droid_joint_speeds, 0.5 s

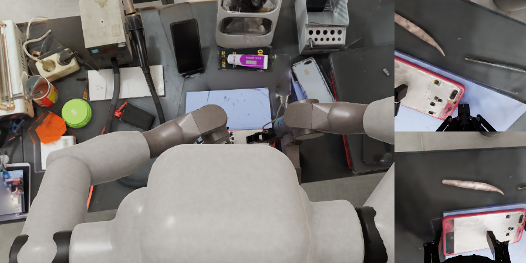R joints 52 44 -118 -85 -56 -16 23, 250 -177 21, 0 24 -97, 1 97 24, 70. L joints -33 5 89 -65 51 4 -63, 256 -47 15, 0 -6 -100, -41 91 -5, 0. Camera 31 24 1348, 19 -2 -98, -8 -100 0

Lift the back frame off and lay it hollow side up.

[0.02, 0.14, 0.00, -0.05, -0.08, -0.04, -0.26, 0.00, -0.04, 0.03, 0.06, -0.03, -0.06, 0.03, 0.03, 1.00]
